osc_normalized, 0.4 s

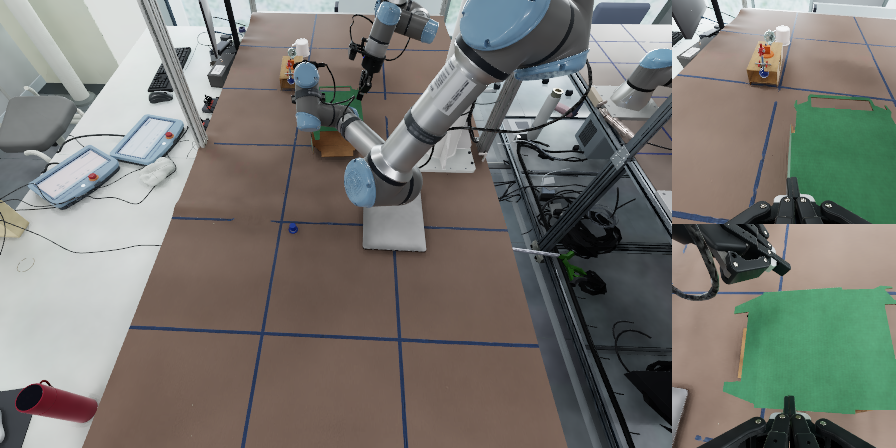R 332 -89 191, 30 15 -94, 6 -99 -14, 0. L 529 -57 177, 7 -62 -78, -99 -13 1, 0. Camera 378 1109 1013, 2 -58 -82, -100 -4 -1

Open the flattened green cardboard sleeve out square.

[0.001, 0.001, 0.003, 0.000, 0.000, 0.000, 1.00, -0.470, 0.333, -0.187, -0.119, -0.028, -0.082, 0.99]
